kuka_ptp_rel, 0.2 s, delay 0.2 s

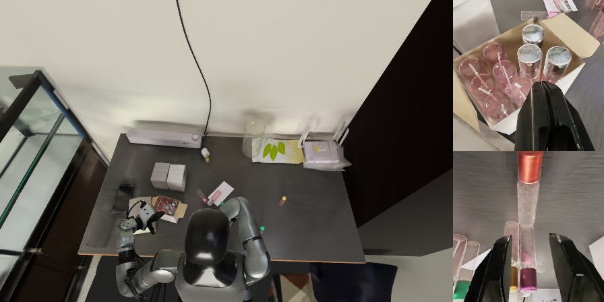R joints -117 -3 112 -24 -13 46 61, 191 64 58, 41 5 -91, -12 99 0, 29. L joints 9 47 32 -9 -21 18 -70, 225 247 90, 58 -62 -52, -74 -67 -2, 0. Camera -114 -42 1103, 56 3 -83, 7 -100 1

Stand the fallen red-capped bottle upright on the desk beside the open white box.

R: PTP_REL {A1 0.07, A2 -0.04, A3 0.09, A4 -0.17, A5 -0.16, A6 0.19, A7 0.05}
R: GRIP(28.0)
L: PTP_REL {A1 -0.03, A2 0.05, A3 0.04, A4 0.21, A5 0.00, A6 -0.13, A7 -0.12}
